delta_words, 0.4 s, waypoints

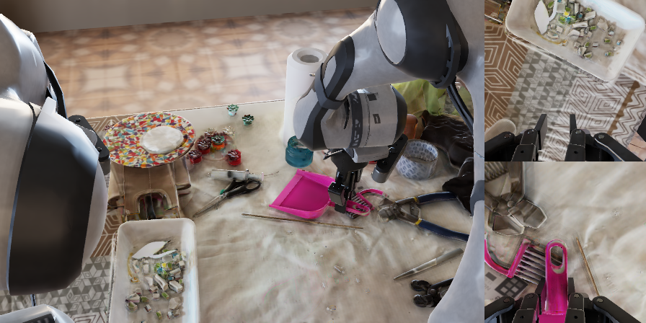R 209 859 917, 0 100 0, -51 0 -86, 27. L -295 704 677, 0 100 0, 53 0 -85, 30. Camera 887, 0 63 77, 100 0 0

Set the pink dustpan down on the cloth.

R right 1 up 40 near 11 ccw 1 close 27 L right 0 open 1
